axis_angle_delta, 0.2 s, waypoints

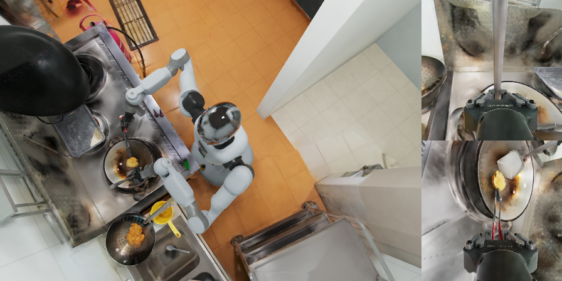R 421 -450 347, 67 15 -73, 70 23 68, 25. L 550 -148 403, 80 -30 -51, -25 -95 18, 14. Camera 146 160 1754, -11 -16 -98, -82 57 0

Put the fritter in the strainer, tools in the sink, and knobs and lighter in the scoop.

right position: -0.1 -0.2 -0.6; rotation: 0.11 0.88 -0.46 0.4; gripper: 0.0
left gripper: 0.0
